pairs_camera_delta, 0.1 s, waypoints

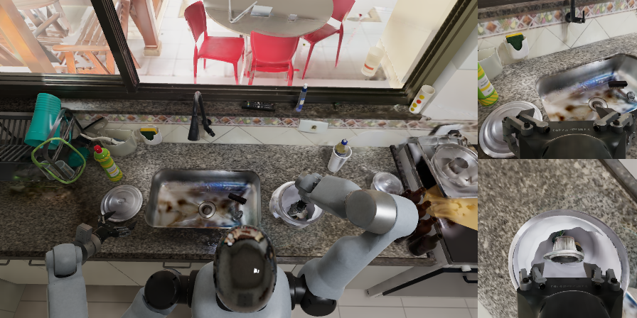R 282 197 1266, 9 35 93, -67 72 -20, 67. L -454 230 1169, 30 -30 91, 92 35 -18, 102. Camera 1479, 2 -56 -83

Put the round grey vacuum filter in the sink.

R: position x=+8 y=+18 z=+21 rotation rx=-0.5 ry=+0.2 rz=+0.3 grip=+1
